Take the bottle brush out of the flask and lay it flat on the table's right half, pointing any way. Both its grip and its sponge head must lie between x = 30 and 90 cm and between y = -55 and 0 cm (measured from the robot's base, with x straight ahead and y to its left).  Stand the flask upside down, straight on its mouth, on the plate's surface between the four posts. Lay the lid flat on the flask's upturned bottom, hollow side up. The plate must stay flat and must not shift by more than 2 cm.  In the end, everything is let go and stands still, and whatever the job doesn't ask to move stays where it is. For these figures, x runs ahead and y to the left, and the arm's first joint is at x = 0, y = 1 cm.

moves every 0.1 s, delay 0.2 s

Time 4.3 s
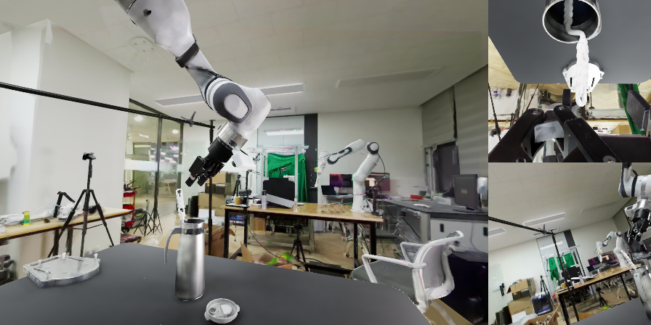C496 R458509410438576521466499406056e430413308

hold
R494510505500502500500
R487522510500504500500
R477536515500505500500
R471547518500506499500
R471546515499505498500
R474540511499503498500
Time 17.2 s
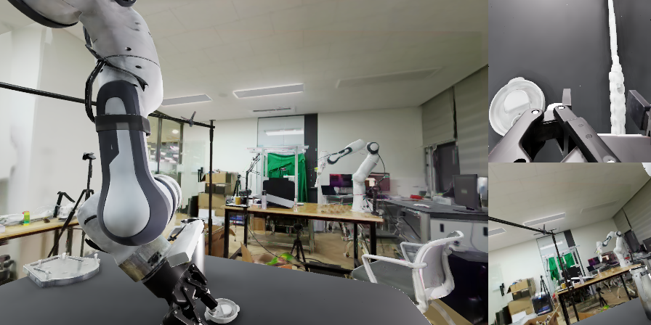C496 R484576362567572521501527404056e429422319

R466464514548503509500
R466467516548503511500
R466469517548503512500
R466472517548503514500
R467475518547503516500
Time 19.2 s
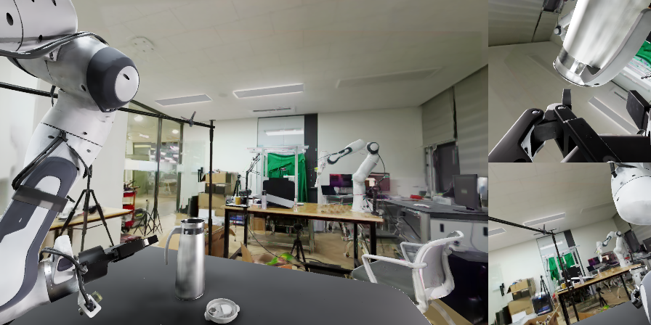C496 R434548401572481567441535573056e419449339

R503504511516525515500e514536510
R506504509513524513500e516535509
R509506506510523511500
R512509499505518508500
R511510493501514505500
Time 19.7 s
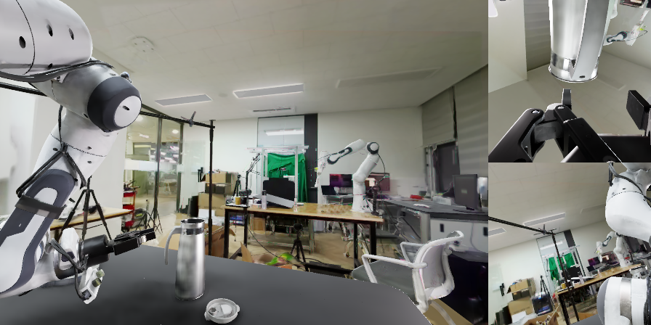C496 R431546409586481548452505588056e421457342

R509509489498511503500
R508507488497509501500
R507505488496508501500
R507504489496507501500
R505503491496506501500
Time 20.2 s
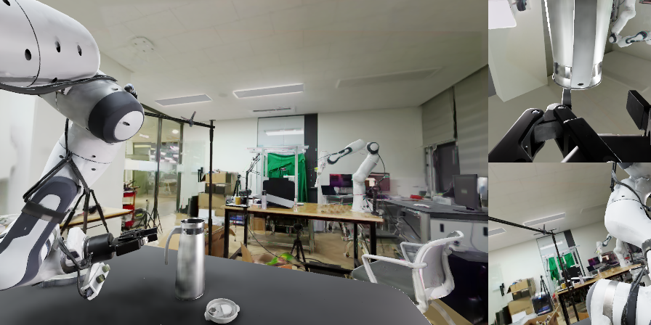C496 R432547411590483540459497591056e422462343

R504502495497504501500
R502501498498502500500
hold
hold
hold
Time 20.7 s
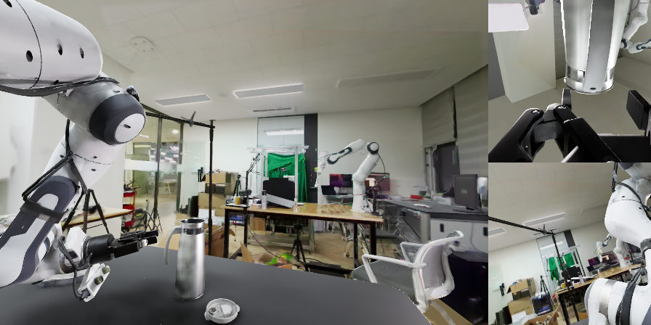C496 R434548408593485535465499594056e423463343

hold
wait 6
R511502505499497501500
R522505509499493503500
R531504513499493503500
R538502516499494502500e532489492
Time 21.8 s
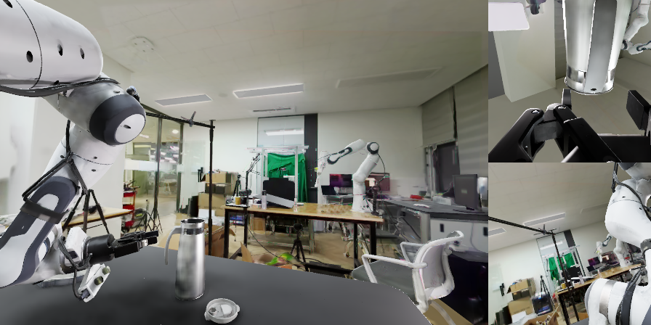C496 R434548408593485535465500594056e424463343

R534498515499495501500e531490492
R528496514498495501500
R515498509498495502500
R505499507498495502500
R498499505498495502500
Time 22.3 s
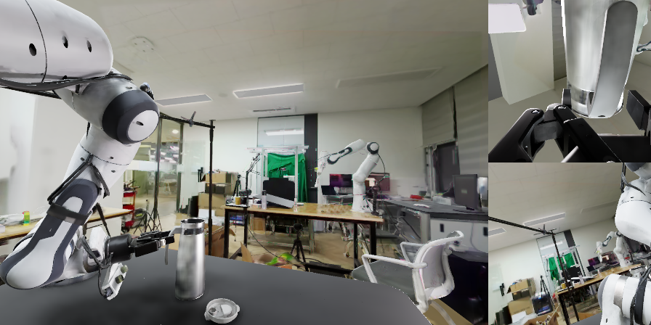C496 R446549412592485536464499593056e432463342

R496499505499495502500
R497499505499495502500
R499499505499495502500
R500498504499496501500
R502497502499497501500
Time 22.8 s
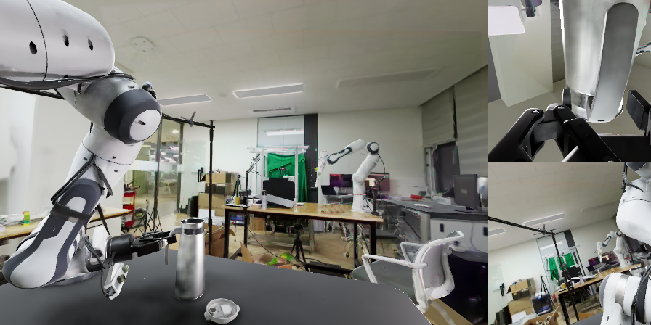C496 R446549413592486537463500593056e433462341

R503498501
R503499500
hold
hold
hold
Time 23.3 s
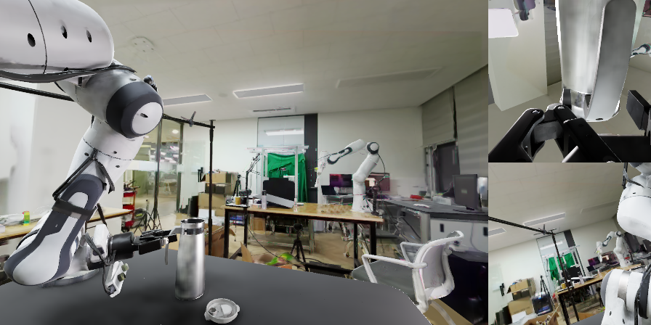C496 R446548413591488540460500591056e434460341

hold
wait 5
R499501501500500499460
R499501501500500499460
R499501501500500499460
R499501501500500500460
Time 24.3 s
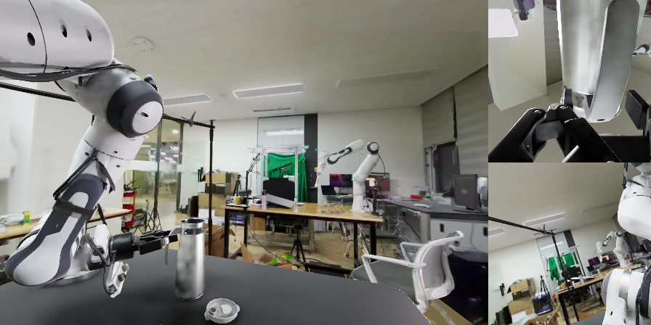C496 R447548413591488540459500591049e434460341

R499500501501501500464
R500500501501501500472
R500500500500501500475
R500500500500501500475
R500500499500501500474
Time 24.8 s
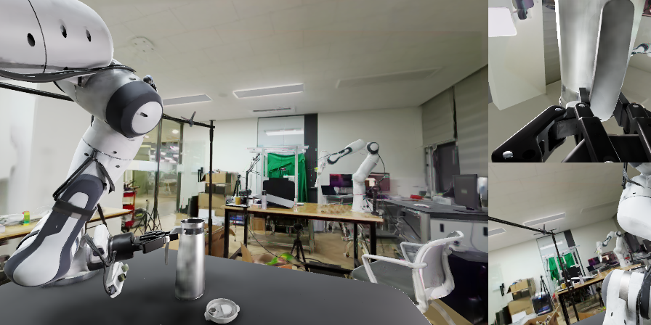C496 R446549414590488541459500591025e434460341

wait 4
R500490498
R500479498
R491469501490499496490
R483459503480498491490
R472458506469497485490e487458489
R464461507461495482490
R457469510458494479490
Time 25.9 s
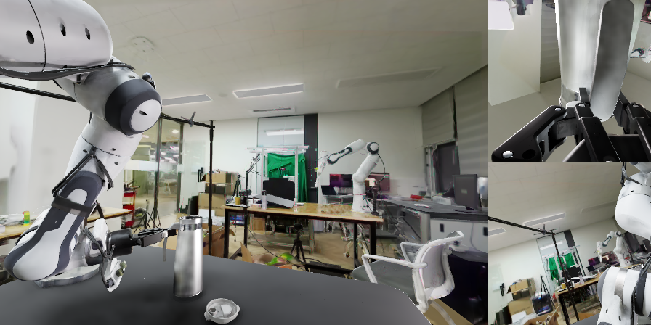C496 R442544416590488543459516590025e432457340

R453475511456493477490
R451482512457493475490
R451486513457492473490
R451491513458492471490
R451494515458492470490
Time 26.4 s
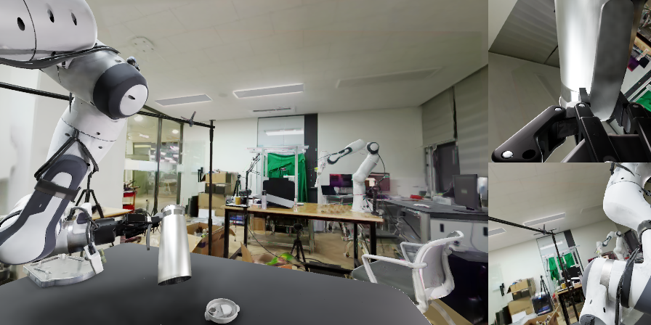C496 R425540421584492554463565567025e424451340

R449497515460493469490e459487495
R446498516460493469490e458489495
R443500514462493468490
R440501513462492467490
R438504512463491466490
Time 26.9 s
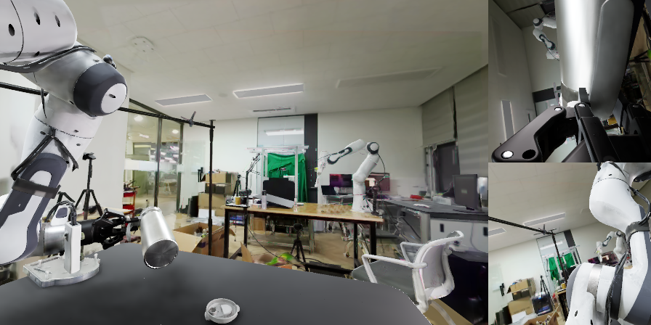C496 R404544426575496566488597519025e411450340

R437508510464491465490
R436513508465491465490
R435517507466492464490
R433520506467491463490e457516494
R431522506468491463490e456519493
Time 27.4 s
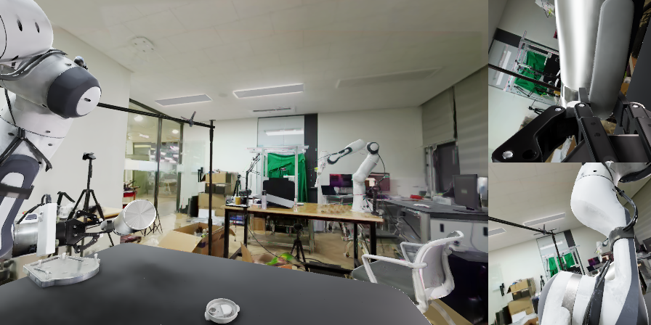C496 R378548430563500577530592475025e397452339

R429523507469490462490
R428523507470490462490
R429526508471489461490
R430528510472489461490
R436529512475489464490
